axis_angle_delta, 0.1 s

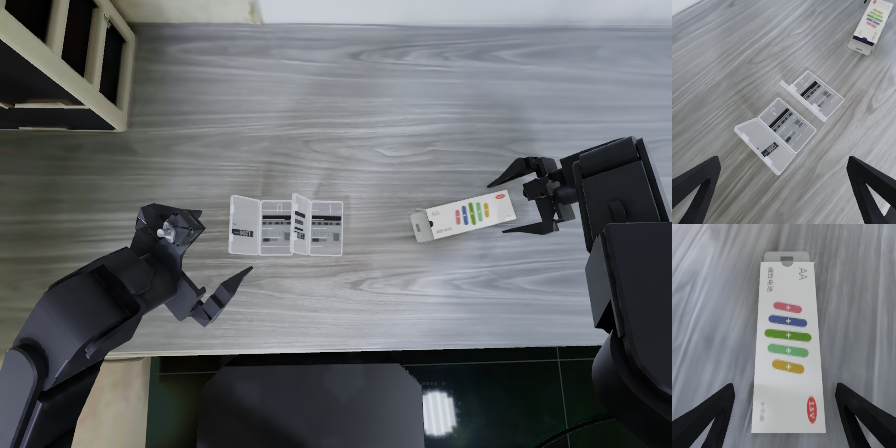R 640 -343 24, -15 63 -76, 97 23 0, 78. L 566 100 145, 48 -52 -71, -74 -68 0, 100. Base. Camera 507 -40 636, 17 -3 -98, -1 -100 3

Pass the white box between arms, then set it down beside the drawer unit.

right position: 0.3 0.0 -0.2; rotation: -0.17 -0.98 -0.12 0.7; gripper: 7.6
left position: 0.0 0.0 -0.1; rotation: -0.98 -0.13 0.17 0.1; gripper: 9.9
base: 0.0 0.0 0.0
